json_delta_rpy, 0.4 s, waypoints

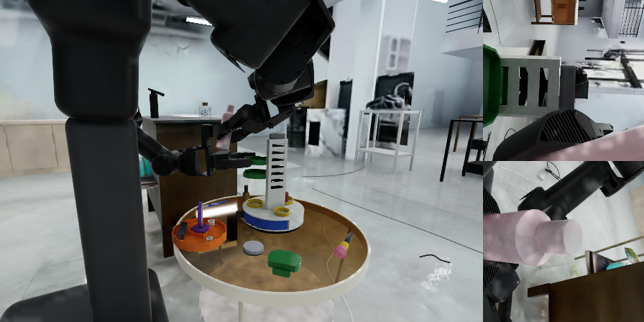R 300 24 288, -42 75 -50, 90 29 -32, 38. L 409 -8 214, 80 -60 7, -60 -80 0, 94. Camera -2 -698 377, 44 87 -21, 89 -45 1

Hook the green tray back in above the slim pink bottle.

{"right": {"position": {"x": -0.2, "y": -1.0, "z": 1.0}, "rotation": {"roll": 0.2, "pitch": 0.1, "yaw": 0.0}, "grip": 0.28}, "left": {"position": {"x": 2.5, "y": -1.9, "z": -0.3}, "rotation": {"roll": 0.1, "pitch": -0.2, "yaw": 0.0}, "grip": 0.66}}
